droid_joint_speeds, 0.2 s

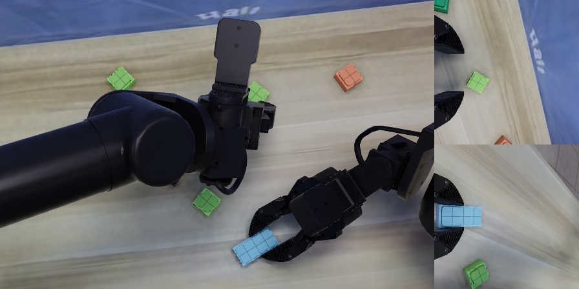R joints 5 -34 36 -84 21 -14 58, 170 -70 22, -21 67 -71, 96 29 0, 30. L joints -55 16 -101 -85 107 18 53, 365 -79 76, 33 -21 -92, -40 -91 6, 52. Camera 154 7 972, 18 -5 -98, -25 -97 0

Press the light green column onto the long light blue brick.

[0.00, 0.00, 0.00, 0.00, 0.00, 0.00, 0.00, 1.00, -0.25, -0.15, -0.17, 0.21, -0.28, 0.39, -0.55, 0.50]
